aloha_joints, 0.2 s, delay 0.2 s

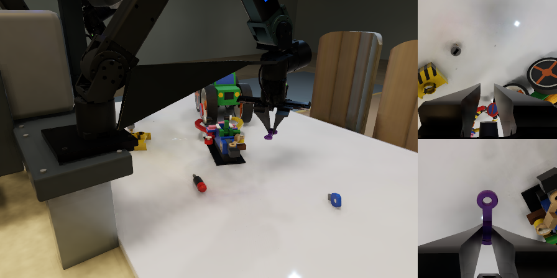R joints -3 125 74 -25 -8 -34, 422 -257 115, 21 14 -97, -51 86 1, 9. L joints 10 64 29 -28 5 68, 248 277 224, 42 0 -91, 79 48 37, 18. Camera -146 -737 383, 56 74 -37, 79 -61 0
[0.171, 1.113, 0.510, -0.491, 0.095, 1.191, 0.21, -0.059, 2.181, 1.288, -0.436, -0.137, -0.598, 0.11]

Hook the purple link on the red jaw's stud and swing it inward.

[0.171, 1.113, 0.510, -0.491, 0.095, 1.191, 0.20, 0.047, 2.086, 1.124, -0.354, -0.123, -0.592, 0.00]
